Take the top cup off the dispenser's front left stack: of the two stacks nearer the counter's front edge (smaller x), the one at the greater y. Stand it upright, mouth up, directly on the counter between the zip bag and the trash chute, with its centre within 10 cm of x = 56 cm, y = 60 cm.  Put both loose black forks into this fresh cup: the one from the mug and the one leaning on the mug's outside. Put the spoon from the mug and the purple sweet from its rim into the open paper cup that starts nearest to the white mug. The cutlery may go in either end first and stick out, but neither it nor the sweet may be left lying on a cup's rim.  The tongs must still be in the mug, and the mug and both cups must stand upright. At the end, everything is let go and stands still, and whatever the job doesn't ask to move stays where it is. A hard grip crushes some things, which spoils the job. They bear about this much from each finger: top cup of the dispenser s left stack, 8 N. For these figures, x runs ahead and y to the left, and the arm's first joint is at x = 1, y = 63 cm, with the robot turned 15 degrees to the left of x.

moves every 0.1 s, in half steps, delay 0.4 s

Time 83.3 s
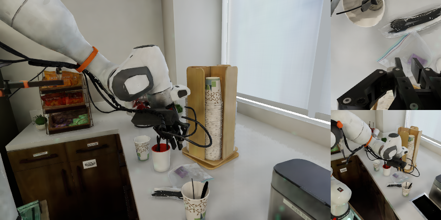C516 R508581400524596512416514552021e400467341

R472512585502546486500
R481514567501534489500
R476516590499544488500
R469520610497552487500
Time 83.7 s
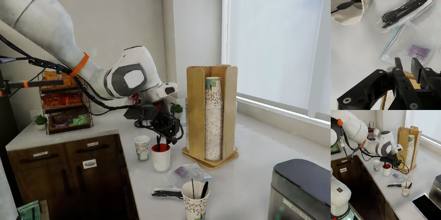C516 R504580409530595506428518567021e399467343

R459520637497560487500
R454524659499560486500
R453528668498560484500
R457532667498560484500
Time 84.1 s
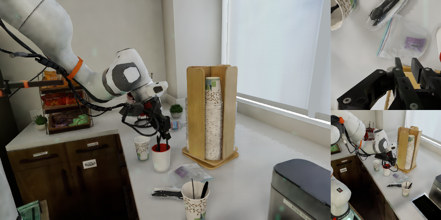C516 R498580420536593500447521582021e399467347

R458534669498562484500
R468540656498556484500
R474546644499550486500
R497558598499534488500
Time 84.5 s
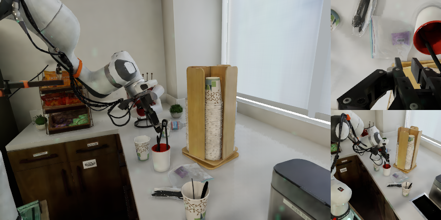C516 R489580439540591487476524594021e404469358

R515570559498520491500
R522558531498510494500
R516540518498504494500
R509522518498502494500
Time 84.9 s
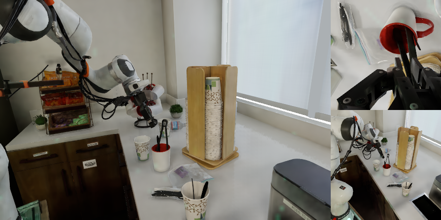C516 R483582457539589477502524597021e409475372

R503514518500500493500
R499514516498500494500
R498516514
R495516514
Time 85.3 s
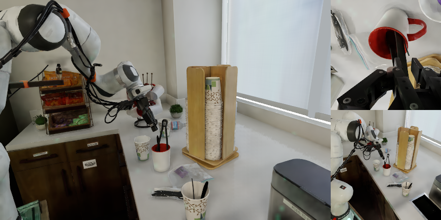C516 R484589462538588473511525596021e414481380

R496512511
R498506507
hold
hold
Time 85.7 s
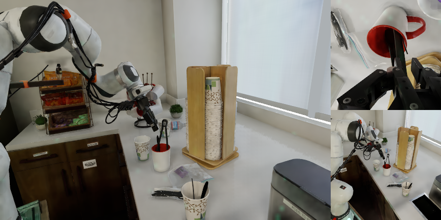C516 R485589463539588473512525596021e414481381

R502496499
hold
hold
hold
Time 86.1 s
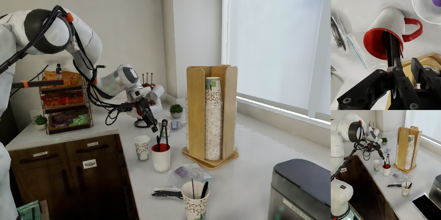C516 R484591465540587472512526596021e414483383

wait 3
R491520492
R482542486
R488552484
R497558487
R507552492
R512546496507498500500
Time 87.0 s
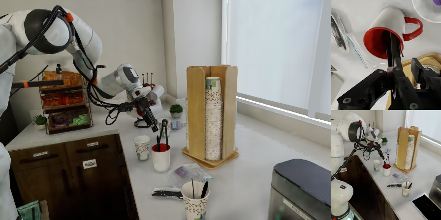C516 R484591464540587471512526596021e414483383

R510536497507498500500
R507528500507498500500
R504520502507498500500
R502514503507498500500
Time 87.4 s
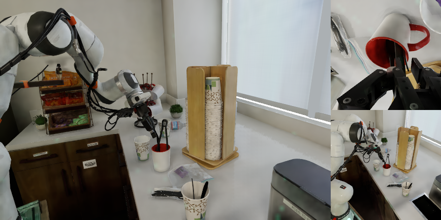C516 R484597461540586469512528595021e415484384

R501512504506498501500
R501512504507498502500
R500512503507498502500
R500510503
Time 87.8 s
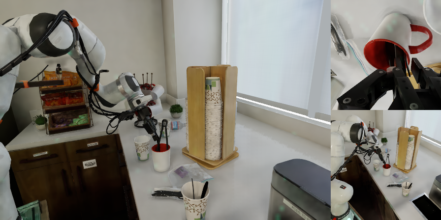C516 R485600461541586469512528595021e416485385

R497506500
hold
R496498501
R497496500
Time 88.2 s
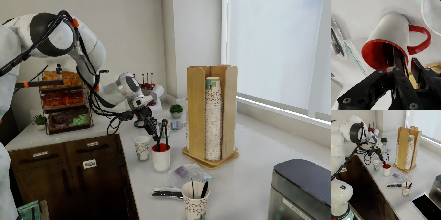C516 R485601461541587471512527596021e416485385

R497496500
R499496498
R499496498
R500496497
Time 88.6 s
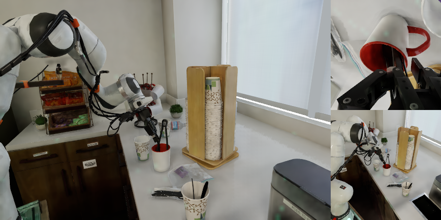C516 R485602461540587472511525596021e417485384

R500496497
R500496497
hold
hold
hold
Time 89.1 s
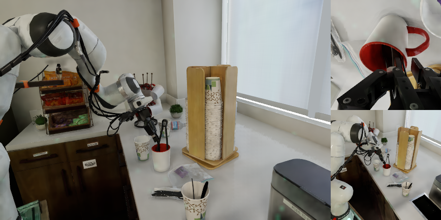C516 R485602461540587473511525596021e417485384

hold
R500500500499500498478
R500500500499500498478
R500500500499500498482
R500500500500500500491
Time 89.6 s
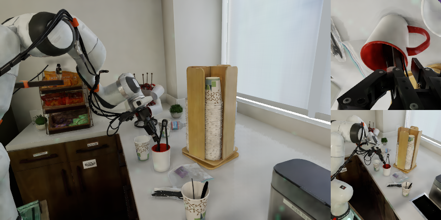C516 R485602461540587473511525596021e416484384

hold
hold
hold
hold
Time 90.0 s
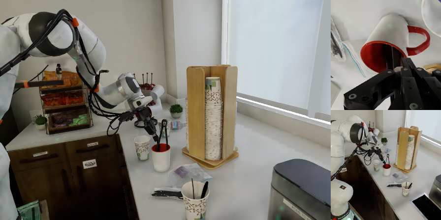C516 R485602461540587473511525596003e416484384

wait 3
R497486502500500493497
R496472505497498487497
R492454506495498484497
R489438506492498483497
R489428506493500488497
R494424505494500492497
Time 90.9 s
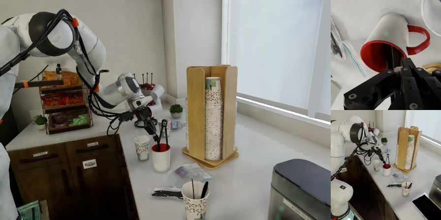C516 R486601461542587473511525596003e416484384

R499422508493502498497
R500424510493502500497
R495424519494500505497
R486426528496500508497
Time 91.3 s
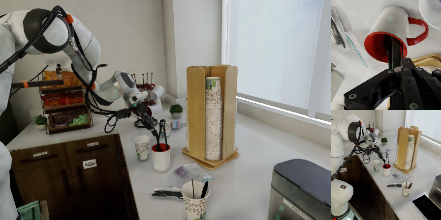C516 R484595462547584472512526596003e414482383

R473426531501500512497
R463424531505498514497
R469446522504498512497
R477468513500498510497
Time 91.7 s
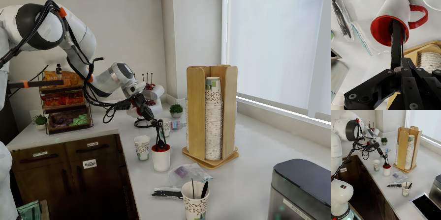C516 R485582464550582471514526596003e411480380

R486488505496500508497
R490500503496500508497
R491504505496500508497
R491504505496498508497
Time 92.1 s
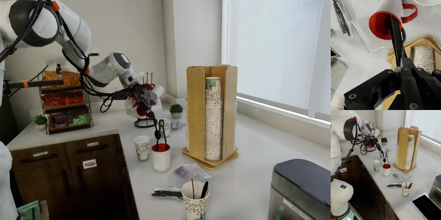C516 R481572468548584474513522597003e409478378

R495502506495498506497
R498500507
R500502507
R502504506
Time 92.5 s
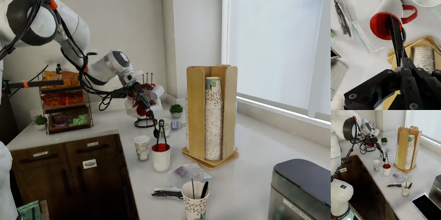C516 R481571467547585474513522597003e409477377

R504504505
R504502502
hold
hold
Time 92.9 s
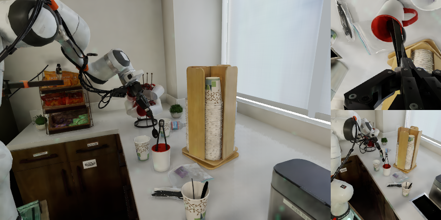C516 R479571468545585473511524596003e409478378

hold
hold
hold
hold
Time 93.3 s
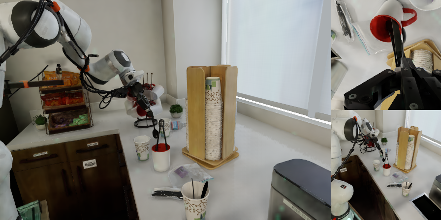C516 R480572468544585473511525596003e409478379

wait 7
R484482505508480507497
R468466514514460515497
R450464521521444521497
R442466517526436523497
R433486514528436524497
R425504515527436522497
R435530510521450517497
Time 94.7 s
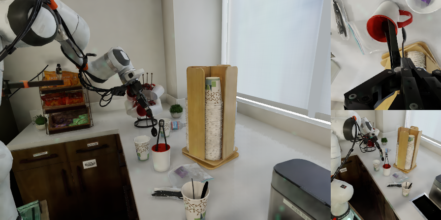C516 R478569471543588479500523597002e408477377

R446546506516464511497
R466540501511480504497
R482528499508490501497
R492512499506494501497
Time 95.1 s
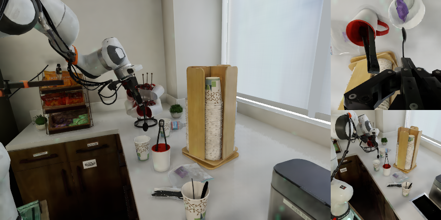C516 R470566476535594501471510595002e404472368

R497502500506496501497
R499500498507498500497
R499500498507498500497
hold
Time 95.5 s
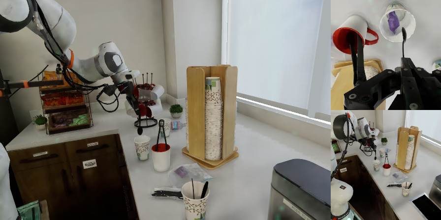C516 R463571477529595509457505590002e403471365

R498500497
hold
hold
hold
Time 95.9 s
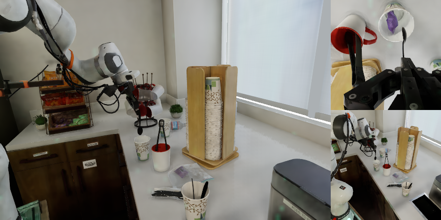C516 R463572477529595511456503590002e402471365

hold
hold
hold
R500522500
